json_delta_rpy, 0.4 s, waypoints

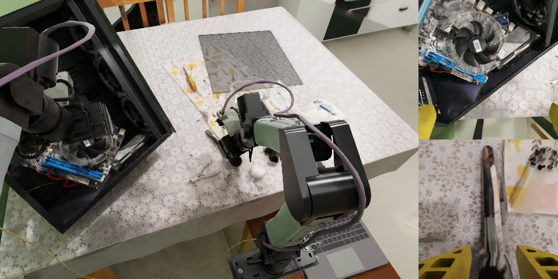R 332 -213 58, 51 15 -85, 28 -96 0, 37. L 276 145 315, 49 -2 -87, 0 -100 2, 94. Camera -124 -5 719, 59 -18 -78, -30 -95 -1

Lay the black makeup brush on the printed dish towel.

{"right": {"position": {"x": 24.5, "y": 4.7, "z": -43.6}, "rotation": {"roll": 0.5, "pitch": -1.6, "yaw": 1.9}, "grip": 0.40}, "left": {"position": {"x": 0.0, "y": 0.1, "z": 0.1}}}
